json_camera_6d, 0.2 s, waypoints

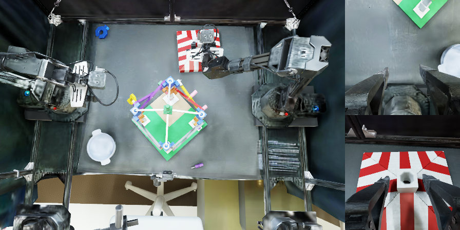R 128 -324 919, -5 -76 65, 100 -7 1, 47. L -271 -83 747, 34 17 92, -2 98 -18, 47. Camera 935, 0 -18 -98
{"right": {"position": [0.128, -0.324, 0.919], "rotation": [-0.038, -0.651, -0.759, 0.998, -0.065, 0.007], "gripper": 0.047}, "left": {"position": [-0.271, -0.083, 0.747], "rotation": [0.940, -0.038, -0.340, -0.024, 0.984, -0.177], "gripper": 0.047}}

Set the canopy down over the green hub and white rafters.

{"right": {"position": [0.127, -0.324, 0.918], "rotation": [-0.038, -0.651, -0.759, 0.998, -0.065, 0.007], "gripper": 0.005}, "left": {"position": [-0.271, -0.083, 0.747], "rotation": [0.940, -0.040, -0.339, -0.022, 0.984, -0.178], "gripper": 0.048}}
